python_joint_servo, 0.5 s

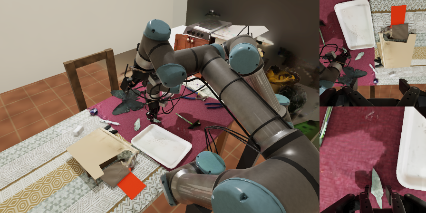R joints 121 -52 87 -125 -90 14, 513 160 18, 0 0 -100, -30 95 0, 38. L joints 73 -126 112 -102 -81 -15, 371 378 415, 46 2 -89, -1 100 2, 88. Camera -199 759 875, 57 -52 -63, -67 -74 0
right.servo_j([2.113, -0.913, 1.527, -2.183, -1.572, 0.240])
right.gripper.move(0.038)
left.servo_j([1.280, -2.204, 1.962, -1.785, -1.420, -0.257])
left.gripper.move(0.088)

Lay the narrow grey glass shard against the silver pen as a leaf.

right.servo_j([2.113, -0.911, 1.528, -2.187, -1.572, 0.240])
right.gripper.move(0.000)
